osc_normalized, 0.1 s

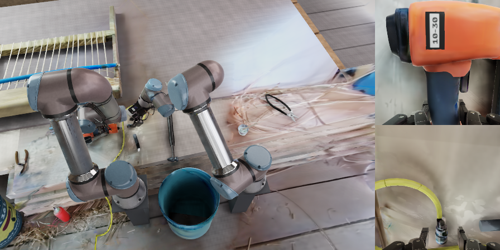R 434 264 37, -8 50 -86, -99 -16 0, 44. L 409 422 23, 2 -10 -99, 99 16 1, 44. Camera -491 78 1363, 55 -7 -83, -13 -99 0

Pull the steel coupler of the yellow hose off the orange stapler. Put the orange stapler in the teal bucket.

[0.001, -0.005, 0.038, 0.000, 0.000, 0.000, -0.55, 0.000, 0.000, 0.000, 0.000, 0.000, 0.000, 0.91]
